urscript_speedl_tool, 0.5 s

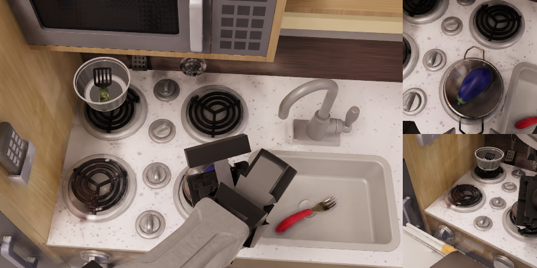R 35 807 278, -16 82 55, 96 0 28, 48. Camera 870, 0 88 47, 100 0 0

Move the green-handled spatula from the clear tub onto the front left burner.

speedl(in_tool([0.116, -0.054, 0.048, -0.07, 0.53, 0.06]), a=5)
rq_move(88)
